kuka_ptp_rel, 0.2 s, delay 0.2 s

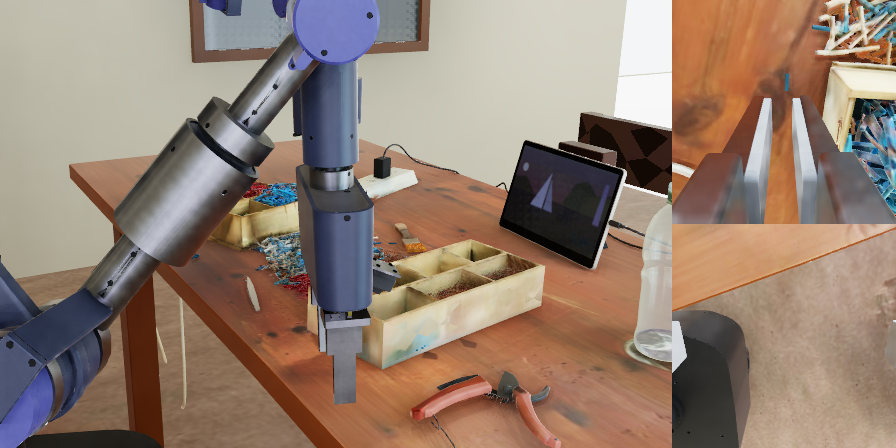R joints 119 -68 -67 -105 13 139 -4, 425 -480 111, 3 1 -100, -2 -100 -1, 90. L joints 0 51 15 -92 -90 73 -19, 540 280 94, 0 0 -100, -76 -65 0, 9. Camera 312 -1129 452, 16 94 -30, 99 -17 1

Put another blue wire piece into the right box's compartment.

L: PTP_REL {A1 0.33, A2 0.11, A3 0.25, A4 0.08, A5 0.22, A6 -0.48, A7 -0.06}
L: GRIP(15.2)
